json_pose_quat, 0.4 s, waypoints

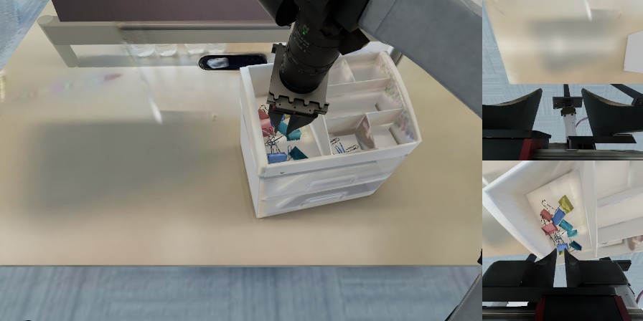R 326 -76 214, 30 4 -95, -17 -98 -9, 16. L 269 352 312, 47 -1 -88, -1 -100 1, 87. Camera 53 -4 550, 52 -1 -85, -1 -100 0
{"right": {"position": [0.326, -0.076, 0.214], "rotation": [0.033, -0.984, 0.091, -0.151], "gripper": 0.016}, "left": {"position": [0.269, 0.352, 0.312], "rotation": [0.005, 0.970, -0.002, 0.243], "gripper": 0.087}}

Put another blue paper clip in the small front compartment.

{"right": {"position": [0.328, -0.078, 0.198], "rotation": [0.025, -0.984, 0.102, -0.142]}}
